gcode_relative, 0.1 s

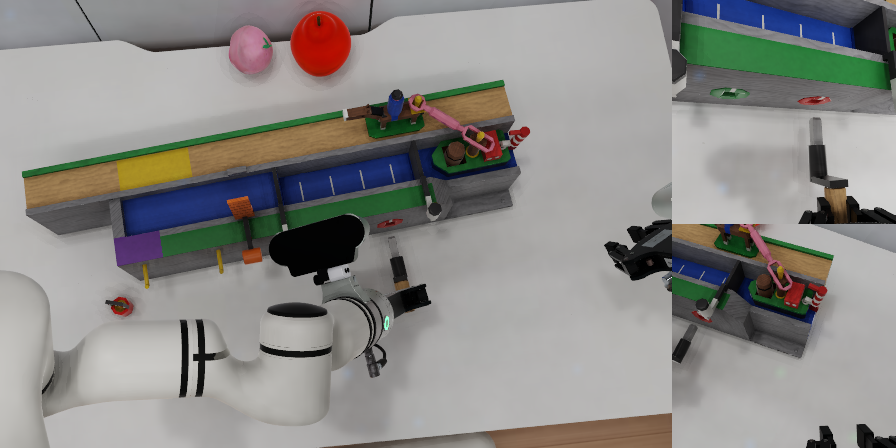R 301 -296 172, 33 17 -93, 45 -89 0, 27. L 282 -49 84, 22 -38 -90, 8 -91 40, 17. Camera 165 48 932, 25 -3 -97, -12 -99 0

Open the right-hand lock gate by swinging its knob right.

T1 G91 G1 X1.9 Y7.7 Z0.3 A0.7 B0.1 C0.9 S27.8
T2 G91 G1 X-1.9 Y3.0 Z-0.2 A0.2 B0.0 C0.0 S0.0
